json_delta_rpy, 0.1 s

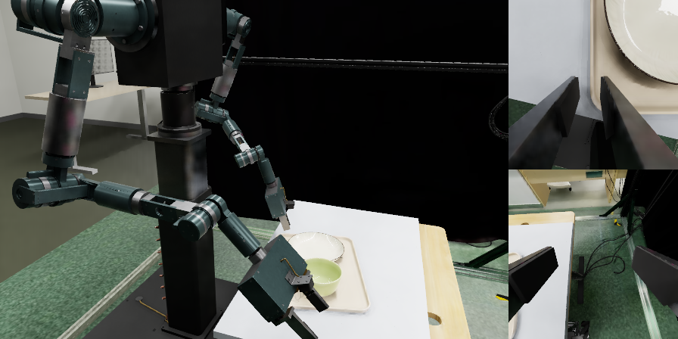R 586 -408 184, 71 1 -70, 0 -100 -2, 80. L 353 167 49, 32 9 -94, 29 -96 1, 21. Base. Camera 692 -974 690, -35 87 -34, 93 37 0

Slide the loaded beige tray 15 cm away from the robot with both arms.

{}
